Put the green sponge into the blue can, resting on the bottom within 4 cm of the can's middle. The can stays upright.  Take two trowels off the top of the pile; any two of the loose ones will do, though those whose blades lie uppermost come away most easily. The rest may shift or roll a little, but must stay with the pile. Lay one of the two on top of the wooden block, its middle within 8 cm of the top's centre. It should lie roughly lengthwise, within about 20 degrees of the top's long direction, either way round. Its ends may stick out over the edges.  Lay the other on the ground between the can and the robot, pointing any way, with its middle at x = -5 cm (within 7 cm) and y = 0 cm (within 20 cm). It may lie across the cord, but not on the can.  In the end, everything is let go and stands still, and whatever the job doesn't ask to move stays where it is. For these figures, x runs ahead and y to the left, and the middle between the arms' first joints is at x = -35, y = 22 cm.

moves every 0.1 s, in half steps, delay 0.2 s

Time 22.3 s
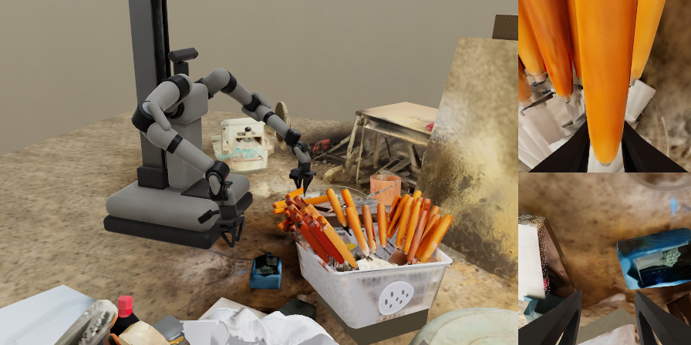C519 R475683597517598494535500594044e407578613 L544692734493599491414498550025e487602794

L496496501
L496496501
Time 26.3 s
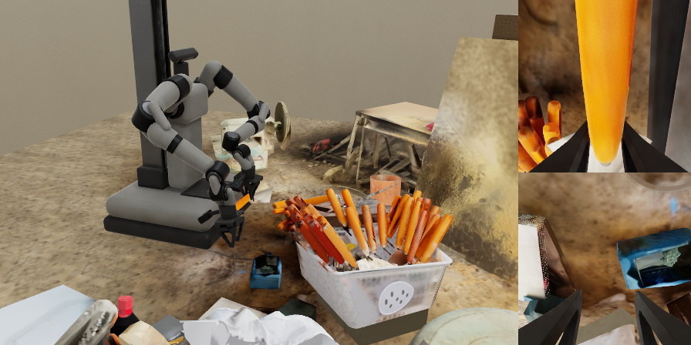C519 R475683597517598494535500594044e407578613 L484681685500599511412495548025e496606751

L504538447502498493490
L492554443502500495490
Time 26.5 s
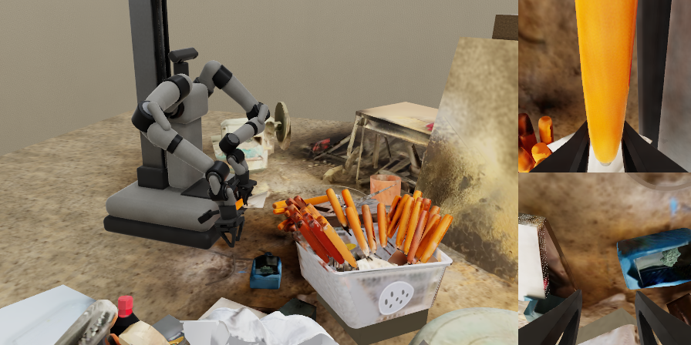C519 R475683597517598494535500594044e407578613 L480684681500599512413494548025e495606744

L482536458
L490538463499502498490
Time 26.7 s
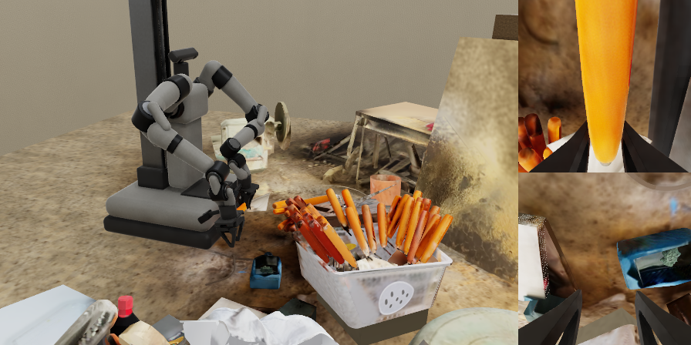C519 R475683597517598494535500594044e407578613 L482688677503599514411496546025e494607738

L507552461501500497490
L507566455503502497490
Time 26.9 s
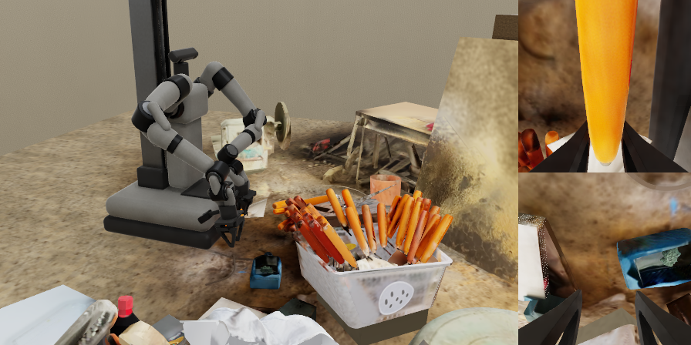C519 R475683597517598494535500594044e407578613 L480692674502599515412495546025e491610734

L495544470
L494542468499502498490
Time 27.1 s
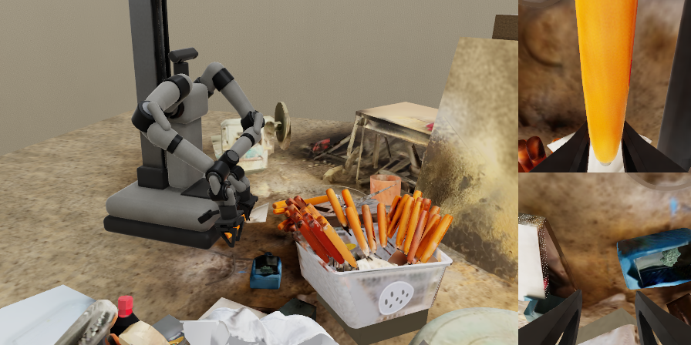C519 R475683597517598494535500594044e407578613 L482698670504599517411496546025e489612730

L501556468
L501570468501500497490
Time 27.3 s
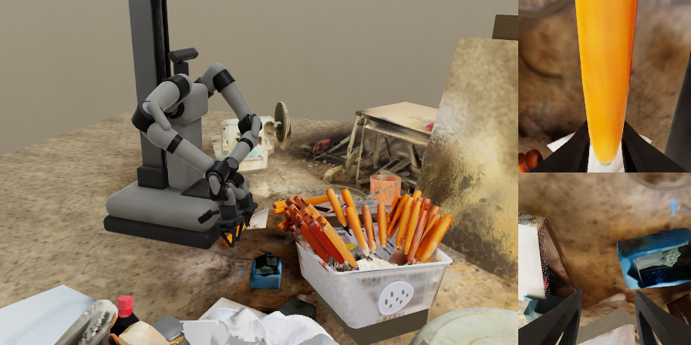C519 R475683597517598494535500594044e407578613 L482702668504598518411495546025e486614727

L494546479e469510462
L491538482e474508471
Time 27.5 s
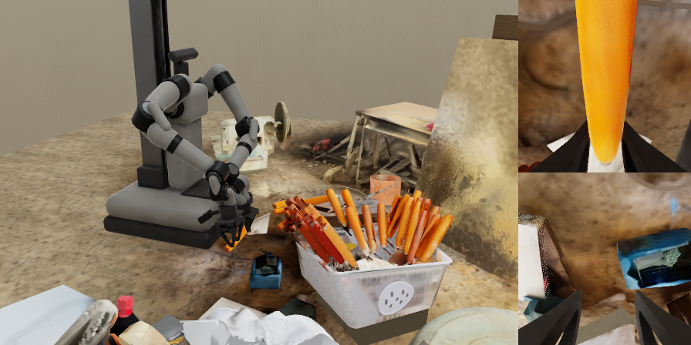C519 R475683597517598494535500594044e407578613 L483708666505598519411496546025e483616723

L498544484
L504540492
